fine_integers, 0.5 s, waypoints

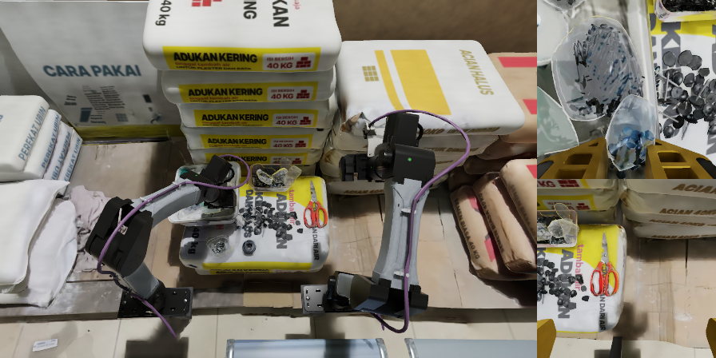R 273 -316 381, 47 -1 -88, 0 -100 2, 93. L 304 65 122, 22 -26 -94, -9 -97 24, 18. Camera -113 -43 1036, 48 -3 -88, -2 -100 2
27253,-31556,38134,30308,110,7598,9300,30441,6507,12199,28652,-824,3390,1815

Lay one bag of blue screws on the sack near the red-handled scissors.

27250,-31541,38146,30312,126,7607,9300,26916,-1626,14673,28832,-7133,2144,1454
